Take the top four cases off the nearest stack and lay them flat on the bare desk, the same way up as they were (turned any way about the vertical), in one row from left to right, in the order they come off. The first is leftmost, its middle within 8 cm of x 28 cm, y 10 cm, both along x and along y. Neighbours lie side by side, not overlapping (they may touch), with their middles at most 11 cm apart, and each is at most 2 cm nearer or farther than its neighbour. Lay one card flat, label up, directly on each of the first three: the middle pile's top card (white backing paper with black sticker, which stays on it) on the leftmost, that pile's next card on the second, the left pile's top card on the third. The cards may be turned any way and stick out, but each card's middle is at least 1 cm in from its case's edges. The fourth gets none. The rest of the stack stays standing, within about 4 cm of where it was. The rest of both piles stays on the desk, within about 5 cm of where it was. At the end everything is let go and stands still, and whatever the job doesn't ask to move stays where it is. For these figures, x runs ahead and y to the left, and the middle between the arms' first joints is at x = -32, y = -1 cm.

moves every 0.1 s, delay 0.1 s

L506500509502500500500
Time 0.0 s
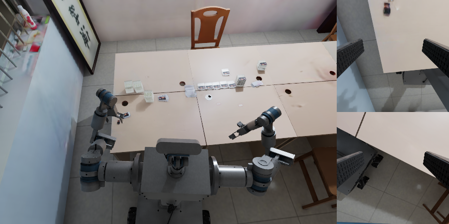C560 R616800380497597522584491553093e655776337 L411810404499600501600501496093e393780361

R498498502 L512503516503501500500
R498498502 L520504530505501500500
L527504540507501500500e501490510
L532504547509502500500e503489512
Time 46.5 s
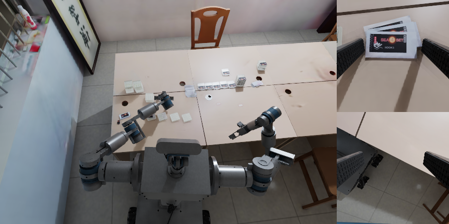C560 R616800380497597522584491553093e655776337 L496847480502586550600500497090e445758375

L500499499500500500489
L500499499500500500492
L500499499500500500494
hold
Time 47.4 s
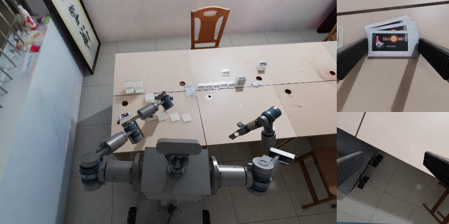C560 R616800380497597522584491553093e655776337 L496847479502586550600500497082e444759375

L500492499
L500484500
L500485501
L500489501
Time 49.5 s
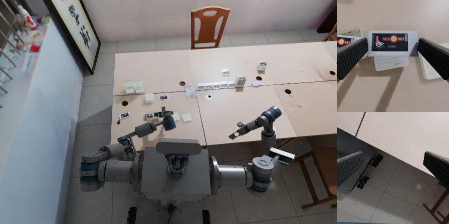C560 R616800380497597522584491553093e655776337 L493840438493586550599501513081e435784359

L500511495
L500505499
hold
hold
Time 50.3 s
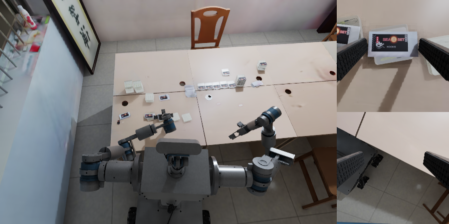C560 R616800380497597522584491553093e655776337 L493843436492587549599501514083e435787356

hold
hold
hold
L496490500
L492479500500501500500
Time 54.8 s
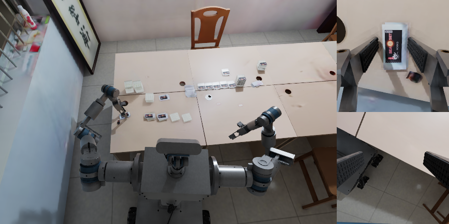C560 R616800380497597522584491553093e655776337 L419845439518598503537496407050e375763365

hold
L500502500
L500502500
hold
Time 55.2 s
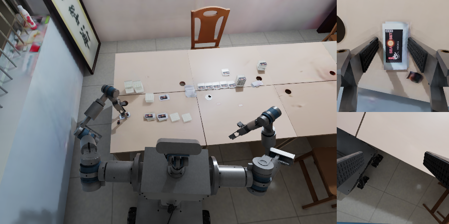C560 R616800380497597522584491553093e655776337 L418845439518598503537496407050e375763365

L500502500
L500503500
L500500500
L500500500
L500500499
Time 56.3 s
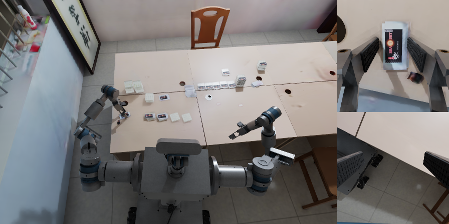C560 R616800380497597522584491553093e655776337 L418845440518598503537496407047e375764365

L500500500500500500491
L500500500500500500494
hold
hold
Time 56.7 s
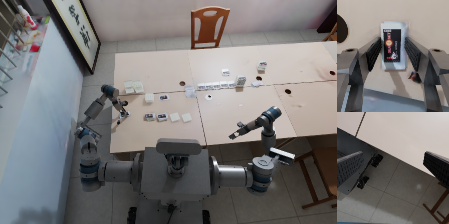C560 R616800380497597522584491553093e655776337 L418845440518598503537496407041e375763365

hold
L500501499500500500506
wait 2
L500493500
L500485500
L500485500
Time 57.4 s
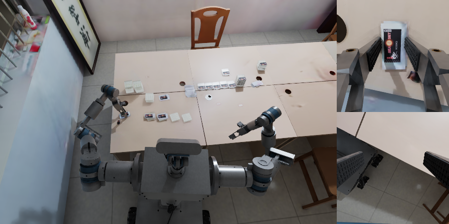C560 R616800380497597522584491553093e655776337 L419844440518598502537496407040e375763365

L501488501
L500494500
hold
hold
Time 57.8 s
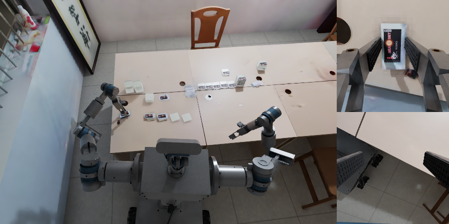C560 R616800380497597522584491553093e655776337 L419840440518598502536496407040e375762366

hold
L508496500
L516491500
L525490500501499499500
L533491500
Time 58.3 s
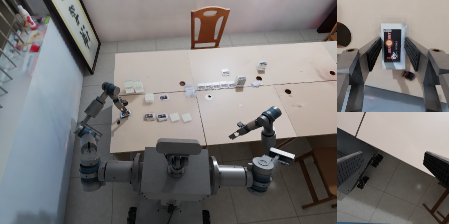C560 R616800380497597522584491553093e655776337 L423838440519598503538496408040e377762367

L538495500501498498500
L540498500501497497500
L541498501502497497500
L542499500502498497500
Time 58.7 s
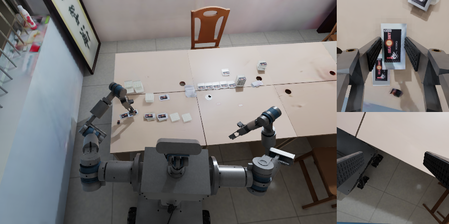C560 R616800380497597522584491553093e655776337 L438835439521598505542495409040e382764369

L542499500502498497500
L542498500501497497500
L542498499501497497500
L543498500502497497500
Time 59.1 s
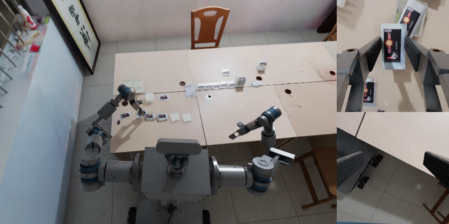C560 R616800380497597522584491553093e655776337 L456835438525597508546495411040e390767370

L543499500502497497500
L542499500502497497500
L542499500502497497500
L542499500502498497500
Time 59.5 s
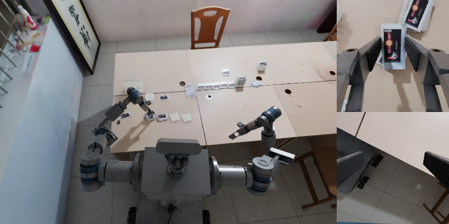C560 R616800380497597522584491553093e655776337 L473835438529595512550495414040e399770371

L542498500502498497500
L542498500502497497500e528508499
L542498500502497497500e529507499
L543499499502497497500
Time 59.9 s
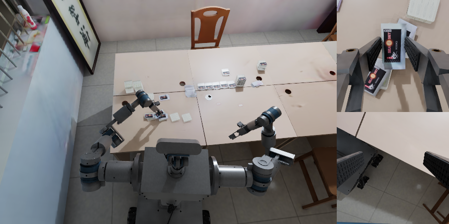C560 R616800380497597522584491553093e655776337 L489834437532594515553496415040e408773371

L543499499502497498500
L542498500502497498500
L540498500502497497500
L538500500502497497500
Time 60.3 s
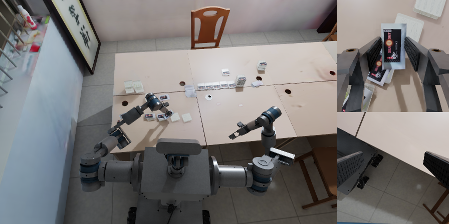C560 R616800380497597522584491553093e655776337 L508834437535592520558495419040e421774370

L529507500
L520514499
L511513500
L505510500
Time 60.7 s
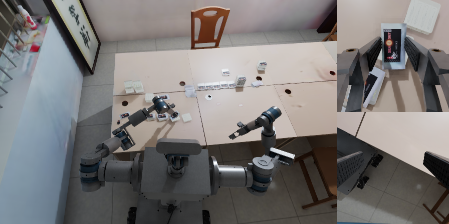C560 R616800380497597522584491553093e655776337 L519837436536591521560495420040e428775369

L501505500e496500500
hold
hold
hold
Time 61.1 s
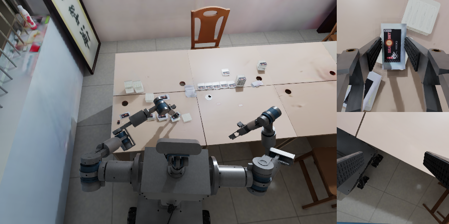C560 R616800380497597522584491553093e655776337 L520839436536591521559495420040e428775369

hold
L501500500501500500517
L501500500501500500517
L500500500500499500512
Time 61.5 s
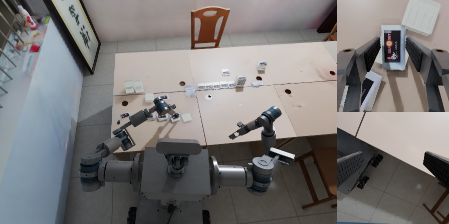C560 R616800380497597522584491553093e655776337 L520839436536591522559495420044e428775369

hold
hold
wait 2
L500491500
L499481500
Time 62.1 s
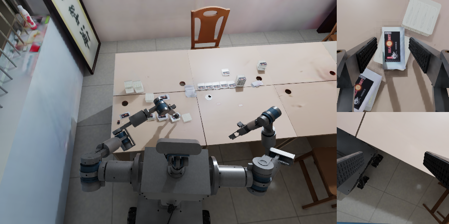C560 R616800380497597522584491553093e655776337 L520839436536591522560495420055e428775369

L489472498500499500500
L479466495499497501500
L463474493499494503510
L453482491499493503510
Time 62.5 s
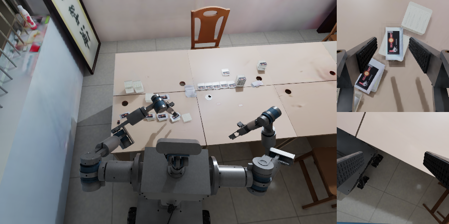C560 R616800380497597522584491553093e655776337 L515827434535591523562496422057e424773371

L445486489498492504513
L443486488498492504508
L442485488498492504512
L442486488497491504509
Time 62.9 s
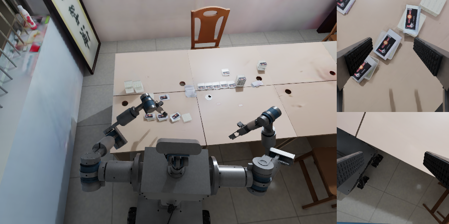C560 R616800380497597522584491553093e655776337 L492820431527593524571498430071e413774370

L443486488497491504512
L444486488497492503508
L450487490498493503510
L456489491498493503507
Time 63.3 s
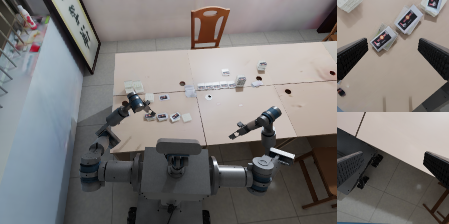C560 R616800380497597522584491553093e655776337 L468814427519595523579499439083e402774369

L465492492498494502507
L472493494498496501505
L481495496499497501500
L487497497
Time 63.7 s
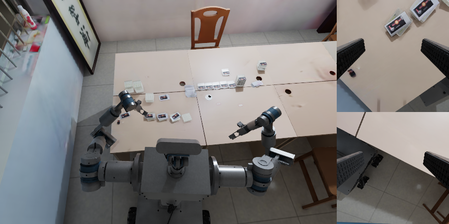C560 R616800380497597522584491553093e655776337 L454811424515596522584500445090e395773368

L494499498
hold
hold
hold
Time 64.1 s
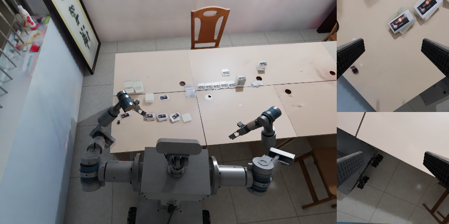C560 R616800380497597522584491553093e655776337 L452810424514596522584500446091e394773368

hold
hold
hold
hold
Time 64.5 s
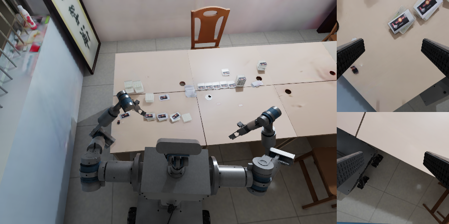C560 R616800380497597522584491553093e655776337 L452810424514596522584500446091e394773368

hold
hold
hold
hold
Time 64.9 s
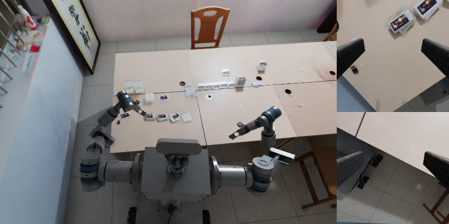C560 R616800380497597522584491553093e655776337 L452810424514596522584500446091e394773368

hold
hold
hold
hold
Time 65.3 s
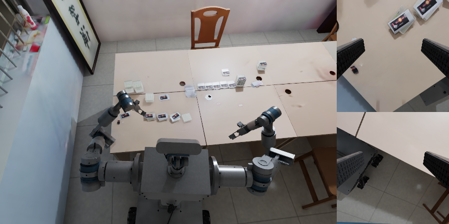C560 R616800380497597522584491553093e655776337 L452810424514596522584500446091e394773368

done
